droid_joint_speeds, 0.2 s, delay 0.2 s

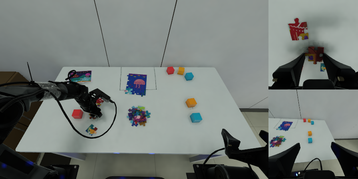R joints -4 -3 -28 -5 63 -2, 106 -334 251, 84 -15 -51, -10 -99 13, 100. L joints -14 104 -51 1 39 20, 289 232 27, 1 1 -100, -60 -80 -1, 56. Camera 9 0 617, 60 1 -80, 0 -100 -1

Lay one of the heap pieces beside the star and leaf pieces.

[0.00, 0.00, 0.00, 0.00, 0.00, 0.00, 0.00, 0.02, 0.08, 0.04, 0.00, -0.12, 0.02, 0.47]
